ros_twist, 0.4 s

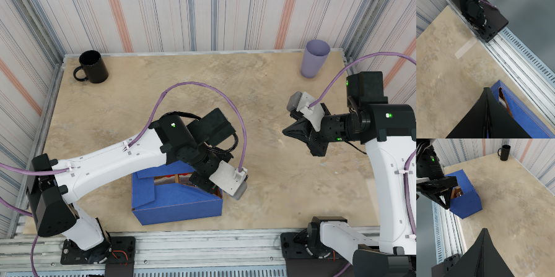R 201 -191 306, 31 70 -64, 91 -41 -1, 0. L 115 -50 205, -17 -49 -86, -78 60 -19, 0. Camera -169 -2 936, 50 0 -87, -2 -100 -1

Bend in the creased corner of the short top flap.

right_twist: {linear: {x: 0.000, y: 0.000, z: 0.000}, angular: {x: 0.00, y: 0.00, z: 0.00}}
right_gripper: {position: 0.000}
left_twist: {linear: {x: 0.013, y: 0.055, z: -0.023}, angular: {x: 0.01, y: 0.01, z: -0.02}}
left_gripper: {position: 0.000}
